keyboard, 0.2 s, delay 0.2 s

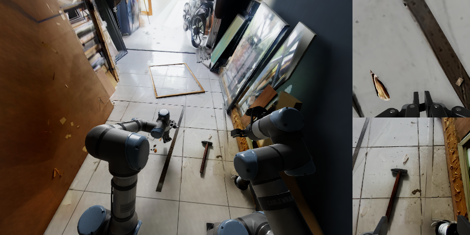R 353 562 429, 4 89 45, 100 1 -9, 88. L -57 945 661, 0 100 0, 72 0 -69, 11. Camera 986, 2 71 70, 100 -3 0

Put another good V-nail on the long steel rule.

L> d4 f10 w1 x11
